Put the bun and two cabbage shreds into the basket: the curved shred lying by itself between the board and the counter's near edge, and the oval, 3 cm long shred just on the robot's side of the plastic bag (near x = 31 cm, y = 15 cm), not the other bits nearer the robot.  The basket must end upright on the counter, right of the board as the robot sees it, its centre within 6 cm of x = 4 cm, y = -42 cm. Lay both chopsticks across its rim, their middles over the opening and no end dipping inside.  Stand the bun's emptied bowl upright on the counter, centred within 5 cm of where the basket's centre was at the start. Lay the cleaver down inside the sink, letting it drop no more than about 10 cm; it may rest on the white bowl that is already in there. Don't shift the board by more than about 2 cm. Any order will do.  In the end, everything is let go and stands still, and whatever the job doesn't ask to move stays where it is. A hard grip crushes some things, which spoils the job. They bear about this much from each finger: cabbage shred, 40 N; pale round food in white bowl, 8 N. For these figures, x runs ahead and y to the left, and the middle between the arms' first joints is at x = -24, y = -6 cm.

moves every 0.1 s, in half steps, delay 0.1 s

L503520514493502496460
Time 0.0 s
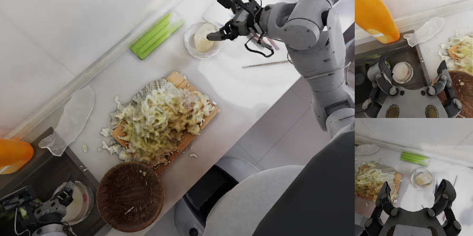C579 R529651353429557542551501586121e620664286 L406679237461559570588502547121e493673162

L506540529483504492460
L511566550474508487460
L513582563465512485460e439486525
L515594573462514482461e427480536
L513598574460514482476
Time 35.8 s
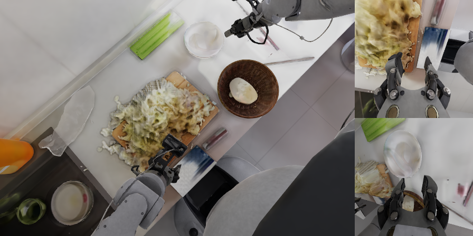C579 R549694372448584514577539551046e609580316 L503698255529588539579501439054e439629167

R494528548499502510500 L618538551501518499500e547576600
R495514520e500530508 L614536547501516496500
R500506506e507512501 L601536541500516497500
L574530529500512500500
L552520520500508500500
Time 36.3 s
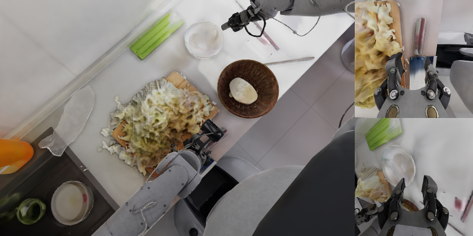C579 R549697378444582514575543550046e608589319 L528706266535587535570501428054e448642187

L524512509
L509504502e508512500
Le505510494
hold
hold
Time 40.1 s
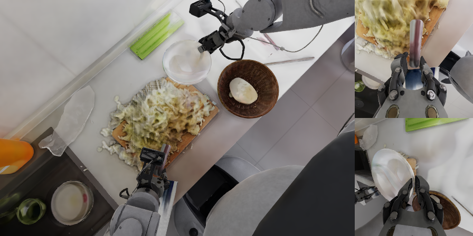C579 R517676338444583501562541567006e605572313 L479697243509587549599500483028e443626142

R433498374499486501496 L374500463501458501490e518456435
R435500373499484501496 L368504466500458500490
R435500373499484499496 L365506466499460501490
R435500376499484499496 L366506472500460503490
R436500374500484500496e435510506 L366506472500460503490
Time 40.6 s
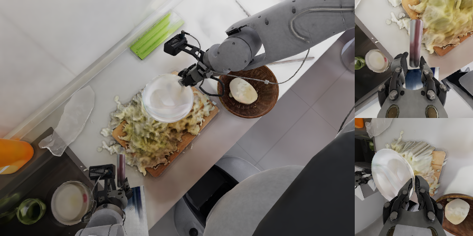C579 R500675308443582495554542573006e594571313 L447699235491587549598499519028e446616130

R436502374500484500496e429516506 L367504471500460503490
R436502371497484500496 L366504472500458503490
R436502371497484500496 L366504472501458501490
R436502371500484500496 L364502474501460501490
R435500376500484500496 L366502475500460503490
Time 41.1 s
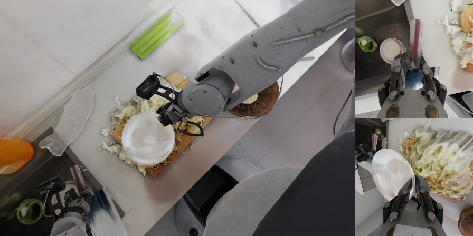C579 R484675278444582489546542579006e574573311 L414701226474587541585500553028e446615129

R435500376500484500496 L367502476500460503490
R435504376500484500496e408530467 L372508477501458501490e495540523
R433506374499484501496e408536462 L370514476501456501490e494550533
R443542388497484500496 L404558483503470500490
R452576404500482500496 L436596490501484501490
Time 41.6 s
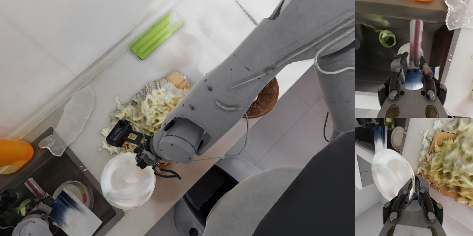C579 R468678249446582482535542584006e552580302 L382706220460587530561501579028e445624136

R473610438499484499496 L471622496500494500490
R488624462499486499496 L489630498
R497610486500492497496 L497624500
R498586487499494499496 L499614499
R497558492 L497584500
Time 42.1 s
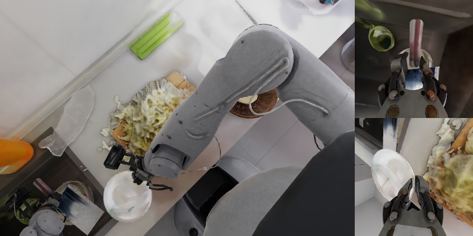C579 R463703240448582476526542587006e538595295 L378737220460586530560500580027e447638147

R501544496 L499562499e519542536
R498520496500498500532 L497544503e517534529
R500506497500498500532e491492486 L499538501
R500502497500500500523e491488486 L499520501500498500522
R500502503501500501506 L497504503500500500522
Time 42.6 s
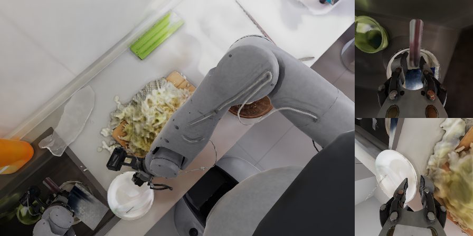C579 R463708239449582475526542587033e535599293 L379748219460587529559501580029e450646155

L496496504500500500518
hold
hold
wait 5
R516478506 L500472500
R529454513 L500446500
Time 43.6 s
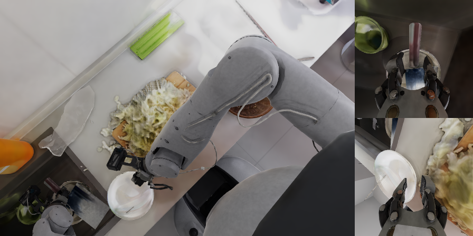C579 R464708239448582475525542587036e536597293 L378748220460587529559501581048e449645154

R537424539503500500500 L499408501
R544406562503498500500 L501386499
R541408592506496500500 L500368500
R533416612508494500500 L501366499
R555442618511494499500 L509364490500508497500e496438445
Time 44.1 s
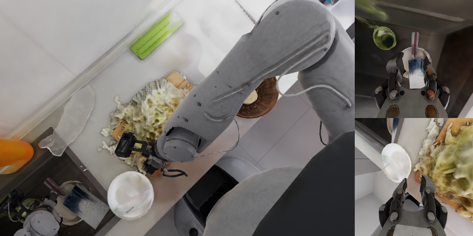C579 R475690252451584475523540589036e550581301 L379723219460587528559501581048e446633142

R573460613511494499500 L518366481495514493500e499436448
R596482599510494495500e602466536 L523380472491520492500
R602490593508494497500e608476533 L530392470490522491500
R609496586506494497500 L521418474493516493500
R609496589508494497500 L513442482496512496500
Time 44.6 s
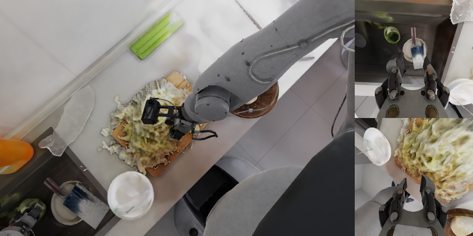C579 R500684279456587478515531594036e576569309 L385691213472592527570501571048e445618131

R609496589510496498500 L508474491497506497500
R607496587508496497500e616490503 L501488499
R609496586508494497500e617498499
R604496587507496498500
R607498584507496498500
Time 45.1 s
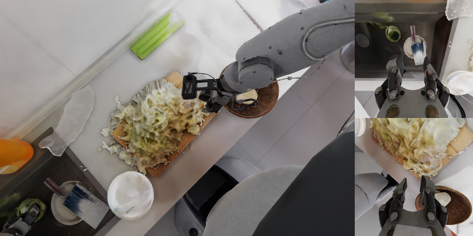C579 R529684299461590481508524597036e602566309 L386688212474593527572501569048e446614130

R607500587510496498500
R609504589510496498492e591508475
R610506587510496498492e585514475
R608508583508498500495
R610508584510496498500
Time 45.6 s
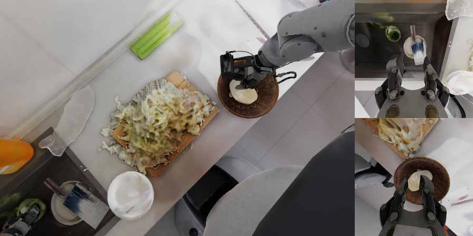C579 R557686319465592485501517599029e621566303 L386688212474593527572501569048e446614130

R614512583511496497500
R613514581511496497500e549520485
R615516578508494497500e550530489
R611518580510494498500
R610538576511496497500
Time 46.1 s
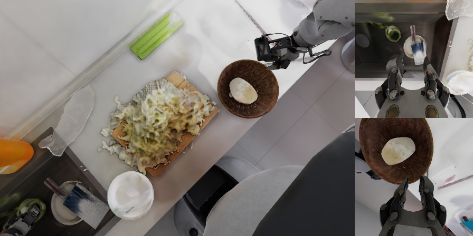C579 R584690336468594489494510599029e631570300 L386688212474593527572501569048e446614130

R604556568510494498500
R583578549508494500500
R564592537510494501500
R538578518506496503500
R524558509
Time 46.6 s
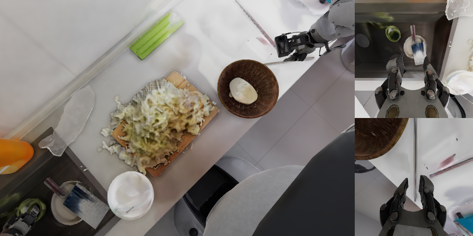C579 R606708349470595495487501599029e638585303 L386688212474593527572501569048e446614129

R510528507
R502510504
R497500506
R500498506
R500498506
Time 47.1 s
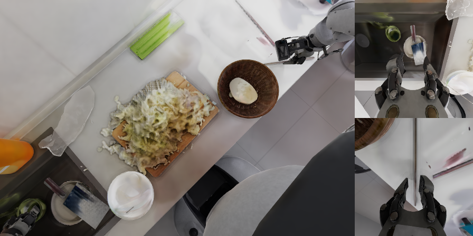C579 R608712349469595495487501599029e640591304 L386688212474593527572501569048e446614129

R500500506
hold
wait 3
R500504500501498499500
R500510500
R499512499
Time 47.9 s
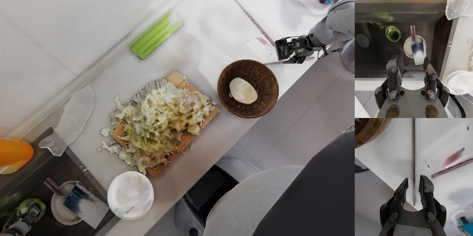C579 R608713350470595496487500599029e640591304 L386688212474593527572501569048e446614129

R497512500
R499512501
R499512501501498501500
R500512500
R499512499
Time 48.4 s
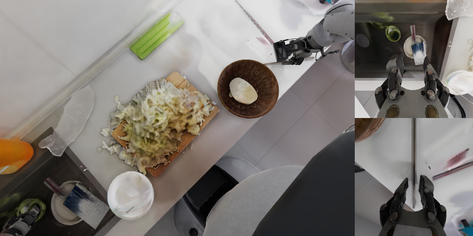C579 R608716350470595496485499599029e640594304 L386688212474593527572501569048e446614129

R499512499
R499510499
R500510500
R499510501
R499510501
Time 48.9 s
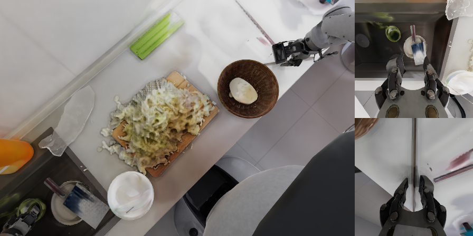C579 R607718350470595496485499599029e641597304 L386688212474593527572501569048e446614129

R500500500
R500500500
hold
hold
R501502499500500500471
R501502499500500500471
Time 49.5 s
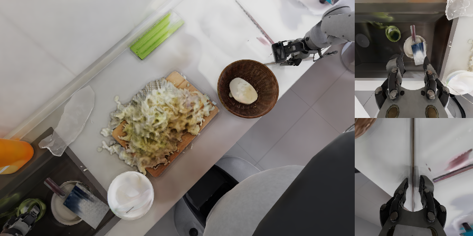C579 R607718351470595497485499599017e641597304 L386688212474593527572501569048e446614129

R500500500500500500484
hold
hold
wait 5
R503482500500510500496
R504464501499522499496
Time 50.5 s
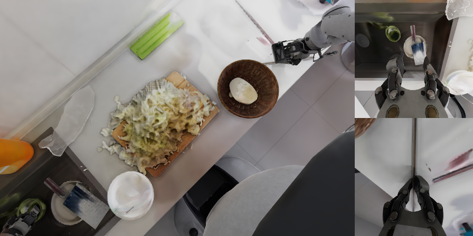C579 R607718351469595497487499599006e640595304 L386688212474593527572501569048e446614129

R503428500499534499496
R494402497500542500496
R481394482500540497496
R465396468501538499496
R437432442501520499496
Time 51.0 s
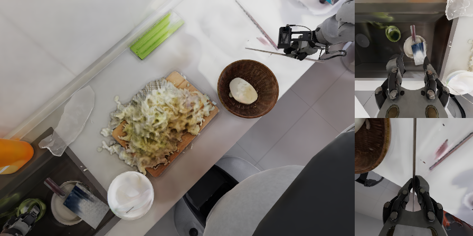C579 R604699348469595506522501598006e636576300 L386688212474593527572501569048e446614129

R420466421
R405486408
R404490409e505490486
R402492408499500501496e512502492
R397492408
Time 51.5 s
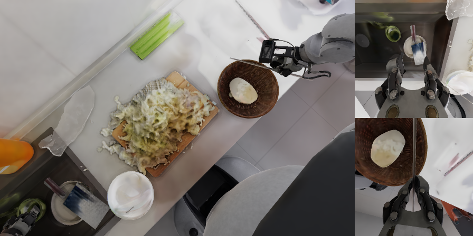C579 R583692327472596509529499596006e633566295 L386688212474593527572501569048e446614129

R400494408
R404496409
R430520431
R454542453
R480544474
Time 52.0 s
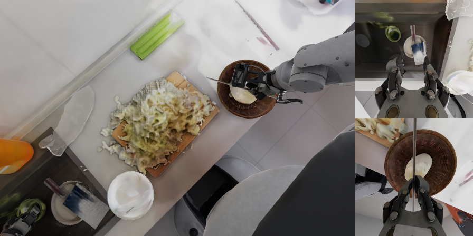C579 R564695311471595510528499596006e634573300 L386688212474593527572501569048e446614129

R491534486
R498518496500500500524e510528507
R500506497500500500524e508514500
R497500500499502501518
hold
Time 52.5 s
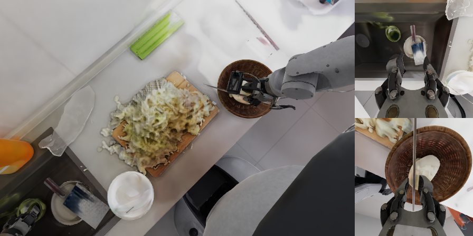C579 R563699309471595509528500596028e635580303 L386688212474593527572501569048e446614129

hold
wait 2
R500474500
R500450500
R508444545503506500500
R518454584503514500500
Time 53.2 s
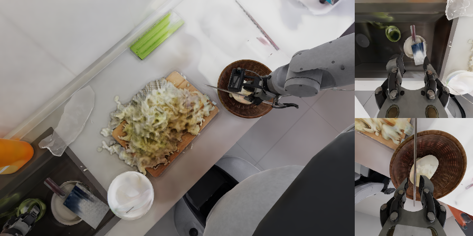C579 R563692310471595507530502595028e635576301 L386688212474593527572501569048e446614129

R528474620506520500500
R530492630506522500500
R531502632503524500500
R527504628500524500500e512546519
R527504628500524500500e512556522
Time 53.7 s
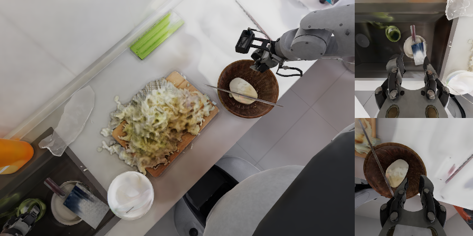C579 R570689338473595514545500589028e636576299 L386688212474593527572501569048e446614129

R524502628500524503500
R525504626501524501500
R527506628501524501500
R527514625500524503500
R530522622499526501500e466560540
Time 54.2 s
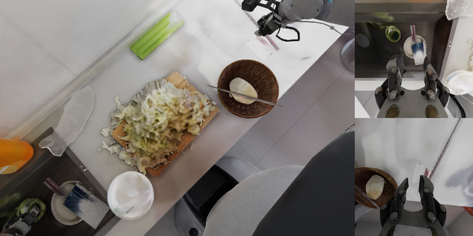C579 R577689374476595521564500577028e634591308 L386688212474593527572501569048e446614129

R532550610499528499500e426522554
R530574603499528499500
R528592582500522494500
R527600560500518492500
R516582533497512494500
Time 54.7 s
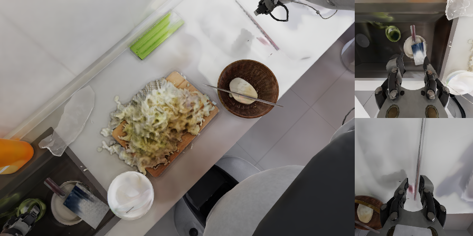C579 R583704399479594525580502560028e618600318 L386688212474593527572501569048e446614129

R512560519498508496500
R505530510
R501512501
R496502502
R494500500
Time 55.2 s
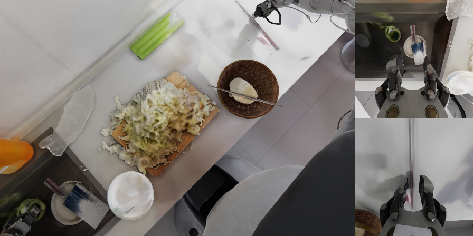C579 R584712401482595526582500557028e610607321 L386688212474593527572501569048e446614129

hold
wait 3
R499506499
R497510497
R497510497
R499510499
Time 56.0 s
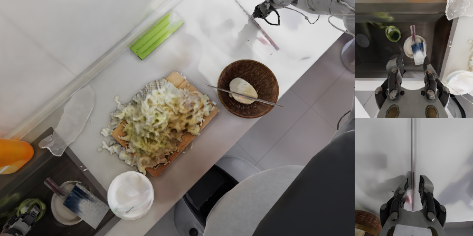C579 R583713401482595525582501557028e609608321 L386688212474593527572501569048e446614129

R497510500
R500508500
R499508499e483498504
R499512499e480498504
R500508500
